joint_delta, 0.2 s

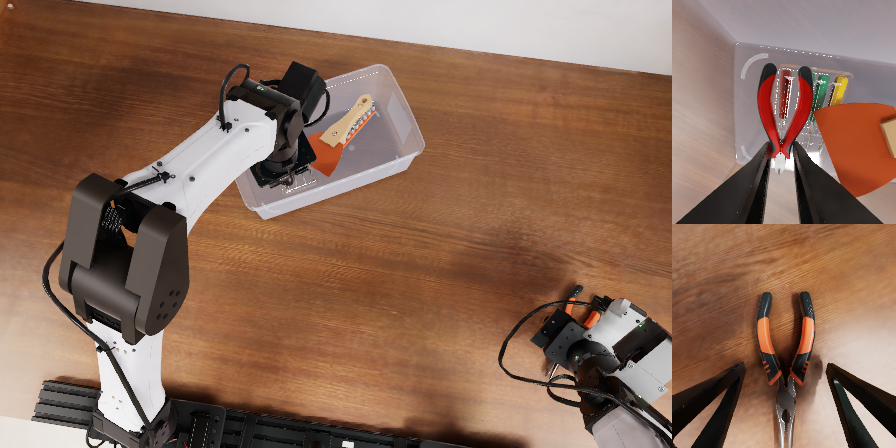R joints -34 77 21 -5 -4 -8, 227 -386 18, 44 -20 -88, -43 -90 -1, 85. L joints -18 127 99 -57 -7 -54, 430 135 43, 10 9 -99, 60 -80 -1, 24. Camera 148 -3 750, 27 4 -96, 15 -99 0

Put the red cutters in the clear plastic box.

R500500500499500500501 L501498497498500502476
